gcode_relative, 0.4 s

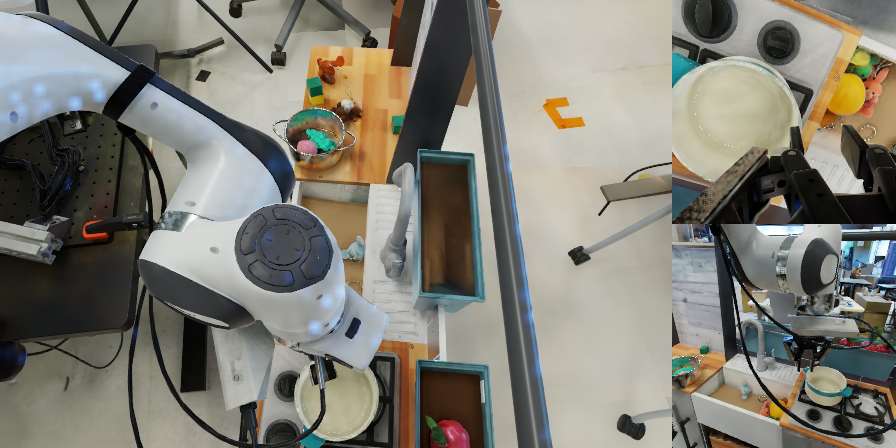R 623 -323 144, 1 0 -100, -23 97 0, 32. Camera 647 -460 779, 3 45 -89, 100 -8 -1

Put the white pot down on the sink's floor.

G91 G1 X-0.1 Y1.4 Z0.5 A0.1 B-0.1 C0.0 S31.2
